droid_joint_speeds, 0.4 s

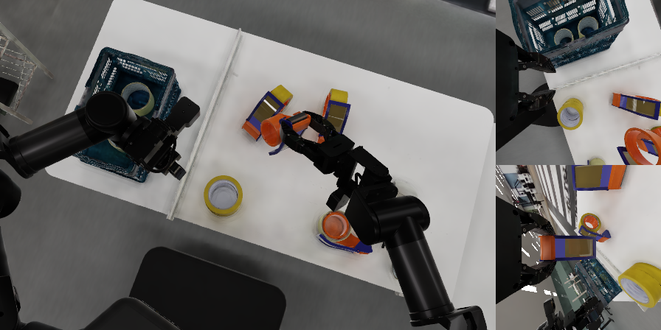R joints -47 -52 58 -92 102 -24 -19, 558 -104 261, 47 78 -40, -68 62 41, 60. L joints -58 43 -66 -94 150 64 87, 380 158 183, 0 -1 -100, -35 -93 0, 45. Camera 235 -78 1293, 18 4 -98, 30 -96 1

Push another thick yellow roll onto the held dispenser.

[0.00, 0.00, 0.00, 0.00, 0.01, 0.01, 0.00, 0.81, -0.15, -0.37, -0.43, -0.05, -0.15, -0.15, -0.13, 0.58]
